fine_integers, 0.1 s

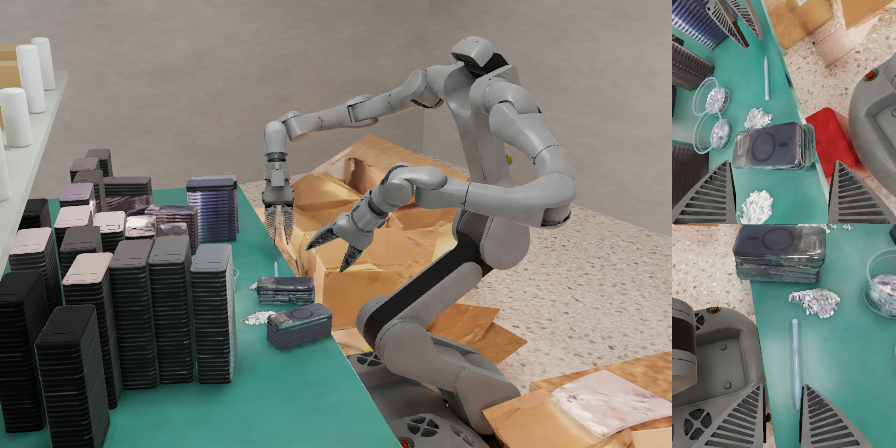R 491 -236 79, 11 49 -87, 97 -25 -2, 34. L 459 94 148, 34 -59 -73, -77 28 -58, 96. Camera 1012 1684 855, -32 -88 -34, -94 34 0
49050,-23618,7898,-21779,-16855,-5678,3426,45865,9387,14804,14967,-24962,11415,9576

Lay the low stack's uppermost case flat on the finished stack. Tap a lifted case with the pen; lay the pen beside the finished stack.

50318,-23959,7964,-21863,-16924,-5863,3604,48036,8453,15458,13044,-26859,10576,9648
